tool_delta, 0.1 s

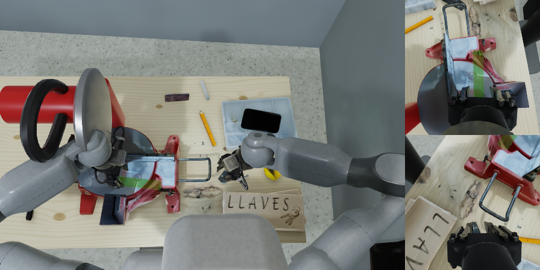R 87 1210 319, -28 96 0, -49 -14 86, 30. L -240 1133 286, 14 99 -2, -13 0 -99, 54. Camera 1294, 2 93 36, 100 -2 0

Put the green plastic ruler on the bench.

R500500500500500500499 L504498499499500502502
